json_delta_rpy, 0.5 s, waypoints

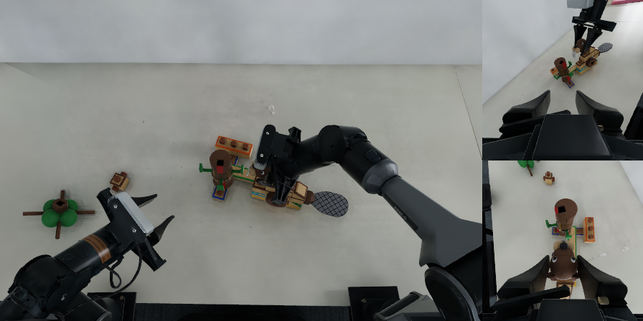R 288 -49 168, 14 49 -86, 96 -26 0, 46. L 182 160 225, 65 -48 -59, -72 -63 -28, 44. Camera 2 2 849, 42 1 -91, 1 -100 0

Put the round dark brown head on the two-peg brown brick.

{"right": {"position": {"x": -1.5, "y": 1.7, "z": 10.5}, "rotation": {"roll": -0.5, "pitch": -0.3, "yaw": 0.0}, "grip": 0.00}, "left": {"position": {"x": -2.2, "y": -14.2, "z": -6.8}, "rotation": {"roll": 0.6, "pitch": 0.9, "yaw": -3.0}, "grip": 0.45}}
